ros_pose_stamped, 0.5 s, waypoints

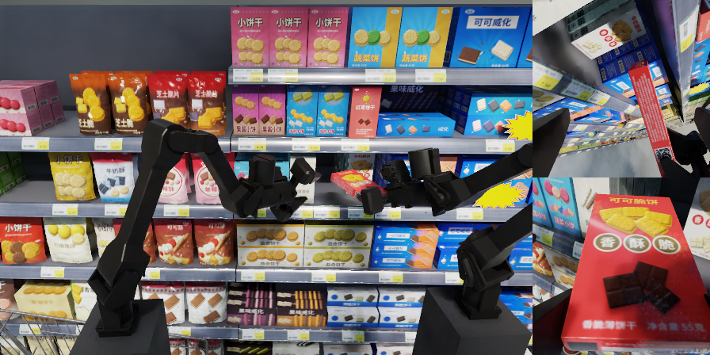R 296 -228 116, 82 41 -38, 45 -89 0, 75. L 336 -70 123, 56 -82 -13, -29 -34 90, 86. Camera -554 105 538, 92 -5 -39, -6 -100 0
right_pose: {position: {x: 0.2961, y: -0.2283, z: 0.1160}, orientation: {x: -0.810, y: -0.191, z: -0.540, w: 0.128}}
right_gripper: {position: 0.0752}
left_pose: {position: {x: 0.3357, y: -0.0697, z: 0.1229}, orientation: {x: 0.748, y: 0.059, z: 0.329, w: 0.573}}
left_gripper: {position: 0.0860}

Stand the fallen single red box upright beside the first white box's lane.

right_pose: {position: {x: 0.2961, y: -0.2283, z: 0.1162}, orientation: {x: -0.810, y: -0.191, z: -0.539, w: 0.128}}
right_gripper: {position: 0.0701}
left_pose: {position: {x: 0.3149, y: -0.1254, z: 0.1235}, orientation: {x: 0.731, y: 0.098, z: 0.177, w: 0.651}}
